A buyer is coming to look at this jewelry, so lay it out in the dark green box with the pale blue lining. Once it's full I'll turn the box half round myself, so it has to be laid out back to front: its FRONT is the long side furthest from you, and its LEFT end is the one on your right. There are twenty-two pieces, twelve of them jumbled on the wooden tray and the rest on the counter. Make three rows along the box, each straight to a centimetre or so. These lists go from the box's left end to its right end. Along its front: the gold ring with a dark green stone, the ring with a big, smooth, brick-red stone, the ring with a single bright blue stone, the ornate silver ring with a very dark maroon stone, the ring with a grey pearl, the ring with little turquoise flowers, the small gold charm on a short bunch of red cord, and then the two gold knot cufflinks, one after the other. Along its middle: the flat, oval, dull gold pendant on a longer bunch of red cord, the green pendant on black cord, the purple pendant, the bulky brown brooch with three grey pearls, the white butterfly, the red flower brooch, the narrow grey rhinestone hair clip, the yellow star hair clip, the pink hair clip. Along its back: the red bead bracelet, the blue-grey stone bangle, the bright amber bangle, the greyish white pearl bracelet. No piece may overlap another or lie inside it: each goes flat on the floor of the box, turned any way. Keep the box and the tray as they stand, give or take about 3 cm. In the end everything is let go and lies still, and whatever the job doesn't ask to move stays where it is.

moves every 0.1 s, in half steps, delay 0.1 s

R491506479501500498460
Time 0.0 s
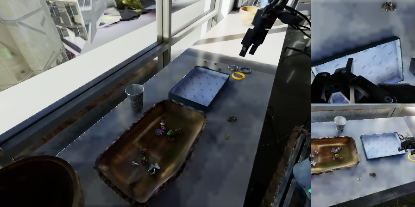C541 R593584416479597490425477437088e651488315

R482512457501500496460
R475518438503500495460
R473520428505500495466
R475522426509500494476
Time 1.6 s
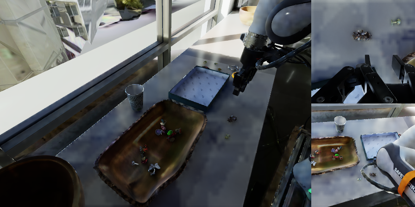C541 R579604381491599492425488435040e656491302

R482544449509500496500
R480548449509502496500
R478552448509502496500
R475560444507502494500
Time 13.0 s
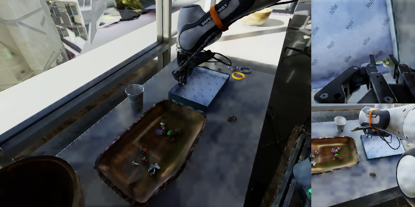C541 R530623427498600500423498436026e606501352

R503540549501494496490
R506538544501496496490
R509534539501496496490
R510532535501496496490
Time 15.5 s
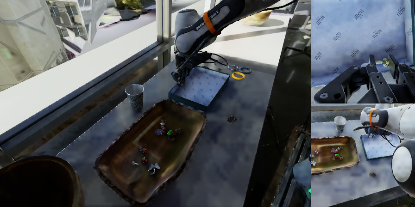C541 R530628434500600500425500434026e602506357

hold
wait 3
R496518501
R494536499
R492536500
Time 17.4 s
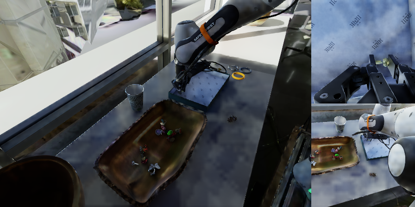C541 R531639431501600498425500433026e599509360

R488518511
R488516511
R488516511
R488516511
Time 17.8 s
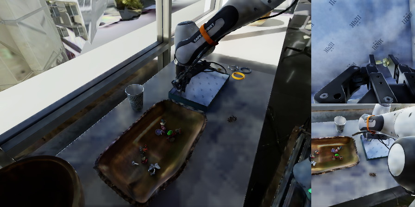C541 R531639432501600499425500433026e599509360

R490514509
R494510508
R495504505
R497500507
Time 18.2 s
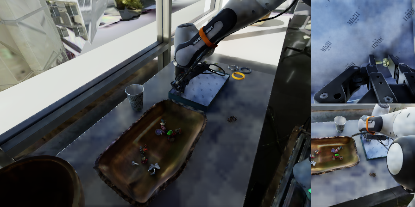C541 R530642432500600500425500434026e598510361

R497496505
R497496505
R499498504
hold
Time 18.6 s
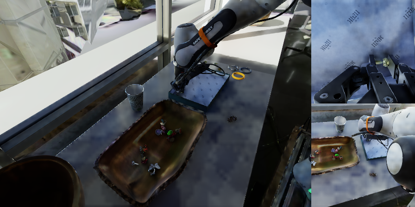C541 R529641432500600500425500434026e598510361

hold
hold
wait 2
R501500498498500499514
R501498498498500499509
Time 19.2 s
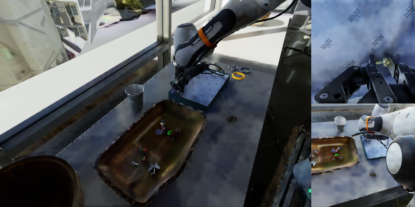C541 R529641433500600500425500434026e598511361

R501498498498500499509
hold
hold
hold
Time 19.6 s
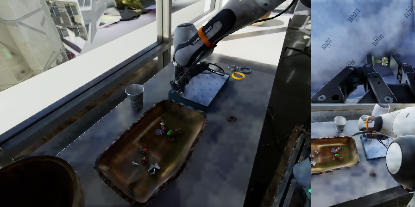C541 R529641433500600500425500434035e598511361

hold
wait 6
R500476500
R500452500
R501428498
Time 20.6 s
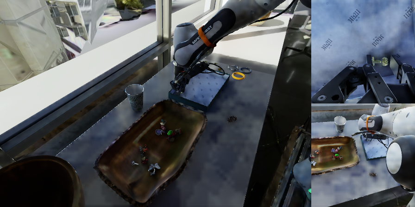C541 R529641433501600499425500434035e598510361

R503410495
R518410481
R529418467
R546438450500498502535
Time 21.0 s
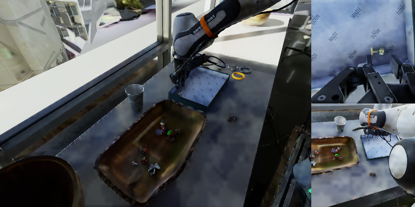C541 R529630434501600499425500434035e601507358

R561456435500498502535
R571468424500498502533
R574474421500498502523
R580478418501498504513
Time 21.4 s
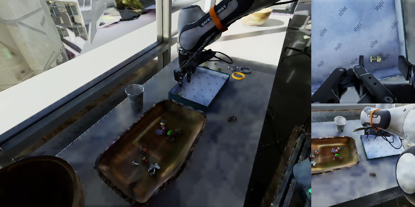C541 R536624426502600498425500434067e607500351

R582480418503498505500
R585482415503496505500
R570486428503496505500
R570488428506496507500
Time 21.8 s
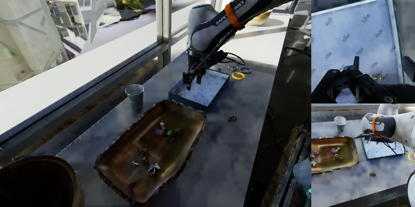C541 R546622416503600497425500434071e614495344

R572490428506496507500
R578494420506496507500
R567494433506496507500
R568494431506496507500
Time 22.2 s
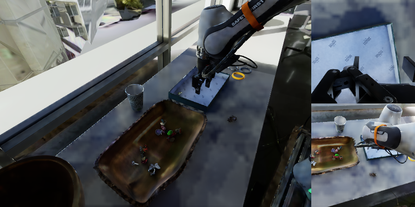C541 R553622409503600497425500434071e620491338

R570496428506496507500
R577500423506496507500
R565500436506496507500
R567502433506496507500
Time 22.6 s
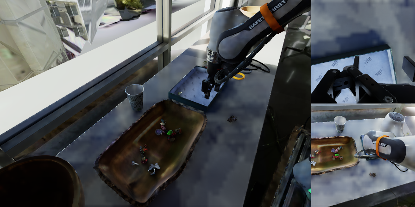C541 R562622400503600497425500434071e627488331

R568506431506496507500
R574510428506496507500
R564508438508496506500
R557510444508496508500
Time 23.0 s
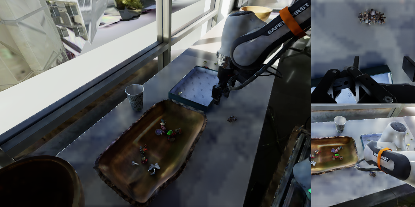C541 R572624390503600496425500434071e634487323

R551510453508496506500
R546512459508496506500
R536508471508496506500
R530510477508496506500
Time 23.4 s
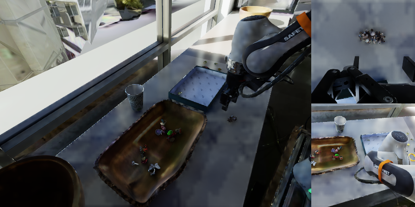C541 R577626385503600496425500434071e638487319

R527512482508496506500
R525514484507496504500
R524514486507494504500
R522514487507494504500
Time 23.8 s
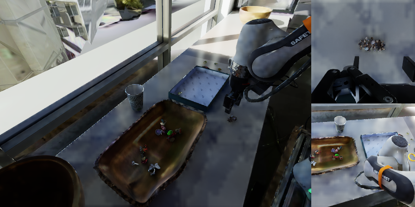C541 R579627382502600497425499434071e640487317

R522512489507496504500
R524512488507496504500
R521508491507496504500
R517506494507496504500
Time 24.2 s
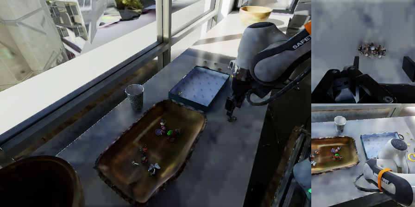C541 R581629380502600497425499433071e640487317

R514502499507496504500
R512500499507496504500
R513500501507496504500
R512500499507496504500
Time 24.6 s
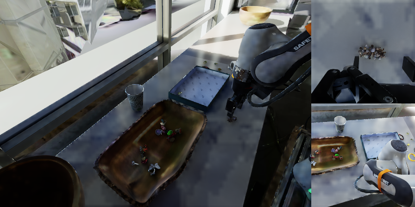C541 R581630380502600497425499433071e640487317

R512500499505496505500
R510498500
R506498501
R504498501
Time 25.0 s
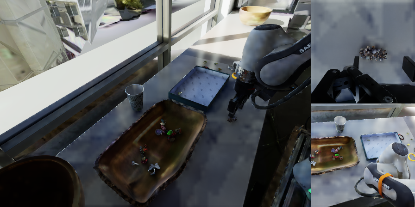C541 R582630380500600499427499432071e642487315

hold
hold
R499502502
R499502502
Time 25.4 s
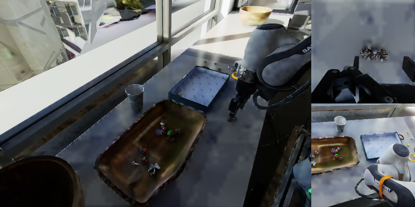C541 R583629380499600500427499432071e642487315

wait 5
R497526505
R498546509500496498500
R499550506
R501554506
R499552506
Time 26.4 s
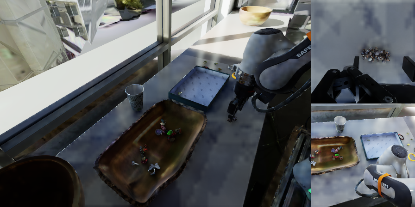C541 R583635380499600500428500431071e638487319

R500546508500496498500
R498538509
R498530509
R498524509
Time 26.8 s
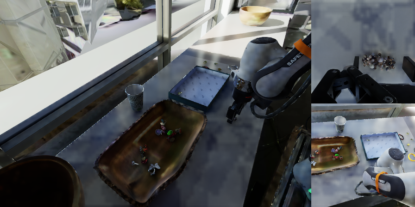C541 R583640380500600500429500430071e633487325

R496522507
R497518507
R497516507
R497514507
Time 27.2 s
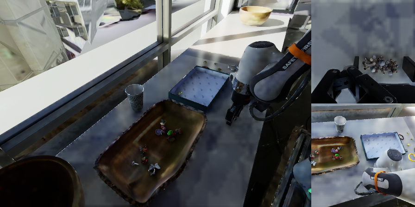C541 R583644380500600500429500430071e630488328

R499512504
R499510504
R499506504
R499504504
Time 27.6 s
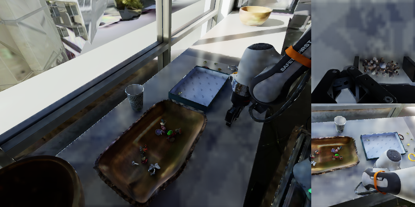C541 R583645381500600500429500430071e629488329

R501504504
R501504504
R501504504
R501504504
R500504502
R500504502
R500504500
R500504500
R500504500
R500504500
R500504500
R500494498
R500486498
R500486498
R500486498
R499486496
R501486496
R501486496500500500460
R501486496500500500460
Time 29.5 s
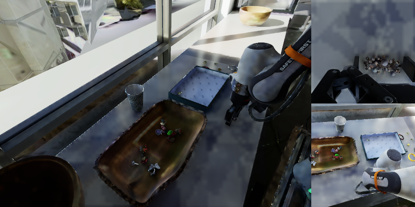C541 R583644381500600500429500430069e629488330

R501488496500500500460
R502486491500500500460
R502488491500500500460
R500490492500500500460
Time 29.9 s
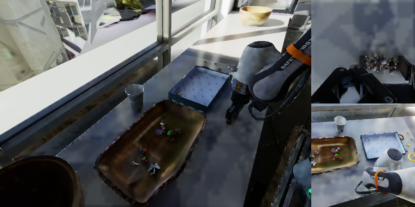C541 R583643382500600500429500430056e630488328

R500494492
R500496492
R500498492
R500498492
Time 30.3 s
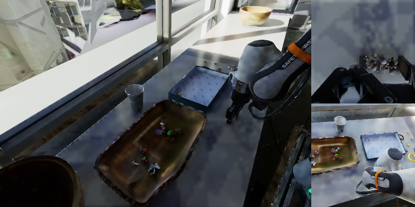C541 R583642382500600500429500430056e631488328

R500498492
R500498492
R501498494
R501500494
R499476494
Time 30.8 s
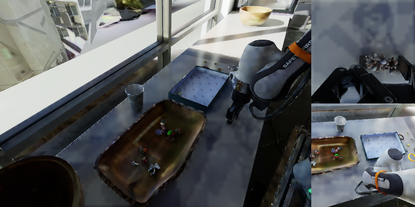C541 R583642381500600500429500429056e632487326

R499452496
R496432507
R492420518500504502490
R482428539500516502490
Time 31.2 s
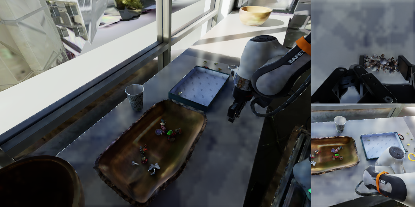C541 R583635381501600499429500429056e636487321

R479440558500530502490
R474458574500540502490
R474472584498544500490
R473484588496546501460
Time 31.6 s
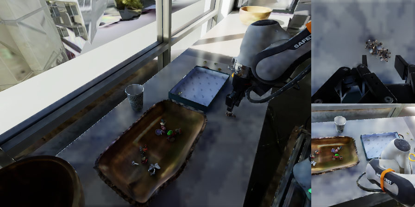C541 R581627387500600501421501439044e640487317

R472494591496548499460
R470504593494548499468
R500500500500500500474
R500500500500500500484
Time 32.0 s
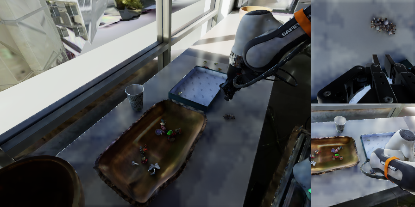C541 R578623397500600503410501456011e637487320

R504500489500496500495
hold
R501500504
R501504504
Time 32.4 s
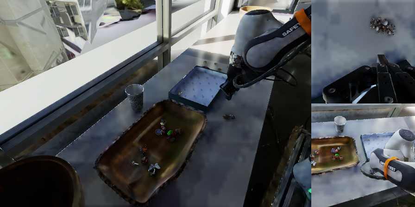C541 R578623396500600503411501455000e637487320

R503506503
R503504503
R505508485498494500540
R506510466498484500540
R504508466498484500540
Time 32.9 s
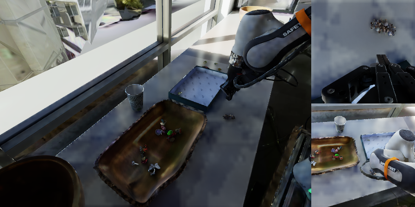C541 R579623395500600502411501455008e638487319

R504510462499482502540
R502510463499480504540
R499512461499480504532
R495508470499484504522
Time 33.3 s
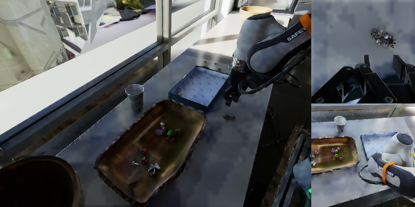C541 R581625390502600501415502448047e638487318

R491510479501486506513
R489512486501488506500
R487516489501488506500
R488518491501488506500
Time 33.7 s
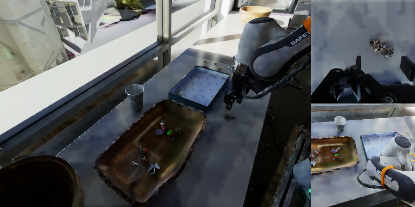C541 R582627386502600500418502443065e639487317

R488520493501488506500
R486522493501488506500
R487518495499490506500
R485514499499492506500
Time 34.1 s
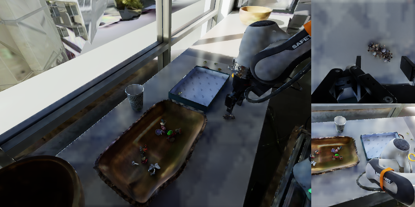C541 R582629385502600500420502439065e639487317

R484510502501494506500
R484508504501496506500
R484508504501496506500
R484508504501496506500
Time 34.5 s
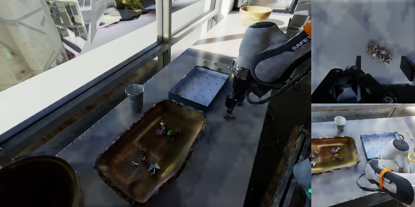C541 R582629384502600500421501438065e639487318

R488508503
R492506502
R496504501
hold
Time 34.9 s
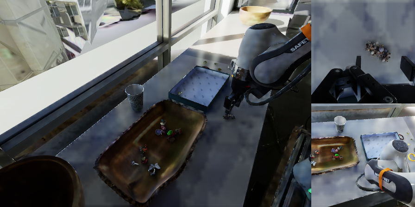C541 R581631385500600501422500437065e638487319

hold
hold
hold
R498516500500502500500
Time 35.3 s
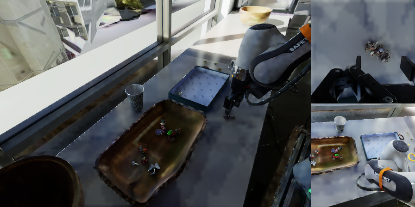C541 R580631385500600500422500437065e638487319

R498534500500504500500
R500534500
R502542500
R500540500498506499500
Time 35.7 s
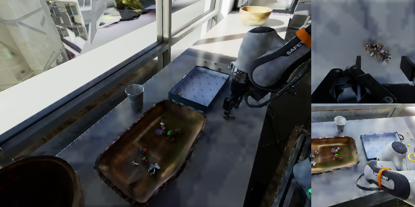C541 R580634385499600501422500438065e636487322

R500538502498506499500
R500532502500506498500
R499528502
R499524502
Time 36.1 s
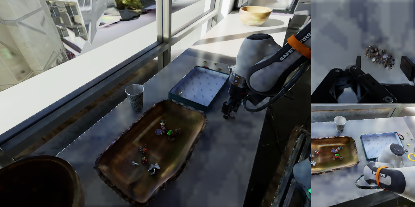C541 R580639385499600500421499438065e632487326

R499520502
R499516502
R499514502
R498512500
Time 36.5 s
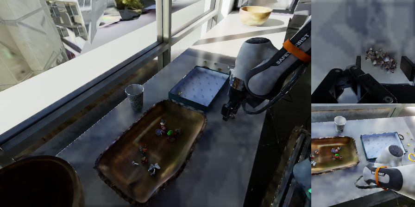C541 R580642385499600500421499439065e629488329

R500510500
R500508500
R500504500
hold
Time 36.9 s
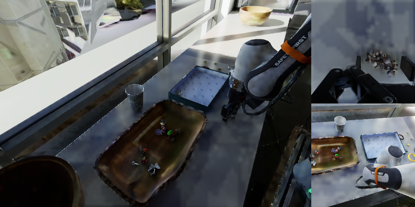C541 R581643385499600500421499439065e628488330

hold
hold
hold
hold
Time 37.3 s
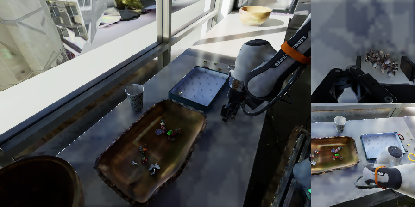C541 R581643385499600500420499440065e628488330

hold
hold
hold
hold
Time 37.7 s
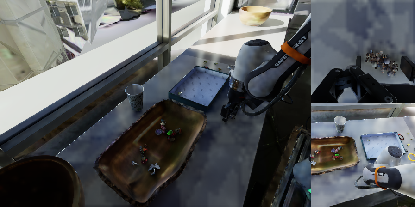C541 R581643384500600500420500440065e628488330

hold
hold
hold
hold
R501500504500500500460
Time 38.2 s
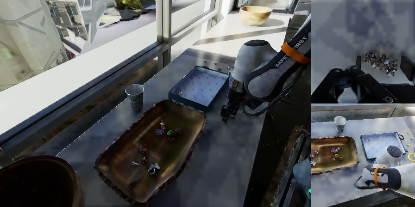C541 R580643384500600500420500440065e628488330

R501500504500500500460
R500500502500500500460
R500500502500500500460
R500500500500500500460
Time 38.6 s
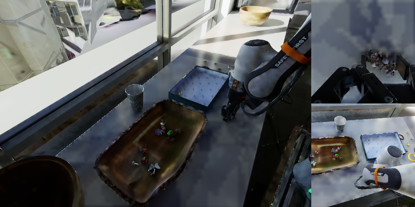C541 R580643385500600500420500440051e628488330

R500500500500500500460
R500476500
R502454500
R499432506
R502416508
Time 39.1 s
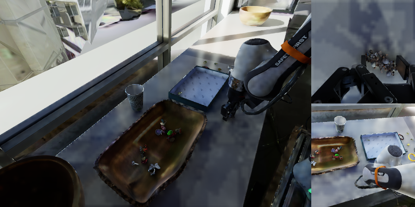C541 R580641386500600501420500440051e630488328

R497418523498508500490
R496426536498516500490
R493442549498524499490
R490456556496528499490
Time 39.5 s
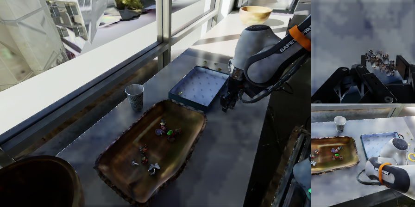C541 R578630392499600502417500445051e634487324

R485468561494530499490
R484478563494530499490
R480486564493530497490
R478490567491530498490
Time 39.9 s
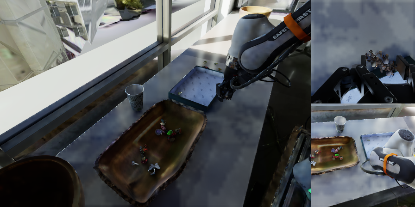C541 R576626402499600504410500457051e632487327

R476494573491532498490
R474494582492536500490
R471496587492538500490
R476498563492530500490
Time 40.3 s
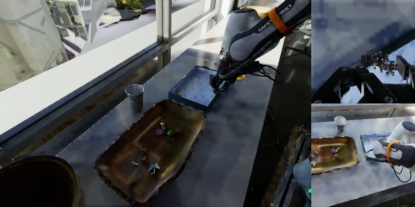C541 R573624413499600504405500470051e628489333

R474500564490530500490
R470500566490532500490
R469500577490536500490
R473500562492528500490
